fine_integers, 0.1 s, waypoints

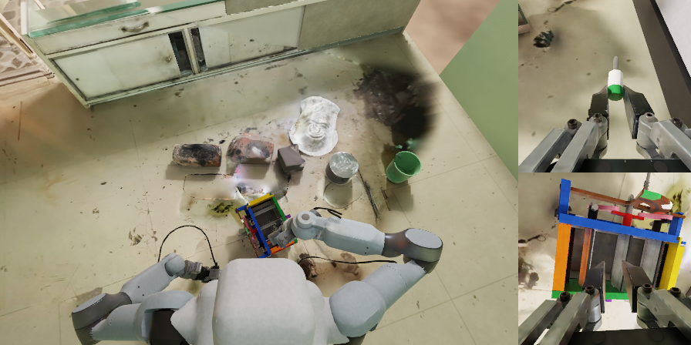R 313 -76 268, 14 28 -95, 76 59 28, 19. L 120 124 86, -18 -77 -61, -98 10 15, 15. Camera 46 15 1509, 41 -2 -91, 0 -100 2
31336,-7626,26846,13406,27961,4948,1882,12009,12414,8591,16065,-16552,6107,1537

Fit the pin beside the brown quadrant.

29336,-8022,27046,14290,28059,5425,1952,15004,9409,11591,18125,-13688,7437,28
